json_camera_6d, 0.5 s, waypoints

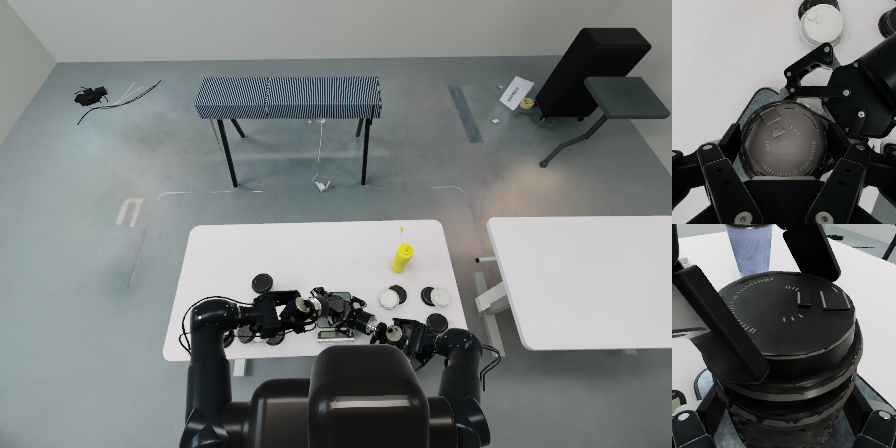R 0 335 1175, -79 -17 60, 49 -76 43, 84. L 2 298 1119, 48 14 86, 52 75 -42, 77. Camera 1252, 1 -49 -87
{"right": {"position": [0.000, 0.335, 1.175], "rotation": [-0.380, -0.627, -0.680, 0.488, -0.760, 0.429], "gripper": 0.084}, "left": {"position": [0.002, 0.298, 1.119], "rotation": [0.703, -0.651, -0.286, 0.521, 0.745, -0.416], "gripper": 0.077}}

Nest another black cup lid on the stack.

{"right": {"position": [0.000, 0.336, 1.175], "rotation": [-0.388, -0.629, -0.674, 0.488, -0.760, 0.429], "gripper": 0.078}, "left": {"position": [0.003, 0.306, 1.130], "rotation": [0.702, -0.653, -0.283, 0.520, 0.743, -0.422], "gripper": 0.087}}
